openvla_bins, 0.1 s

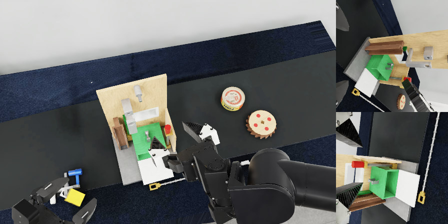R 4 56 927, -31 -26 91, -90 39 -20, 83. L -217 192 878, 51 -48 71, 82 51 -25, 84. Camera 1007, 0 -44 -90

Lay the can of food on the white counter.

132 131 118 128 128 128 255 128 128 128 128 128 128 255
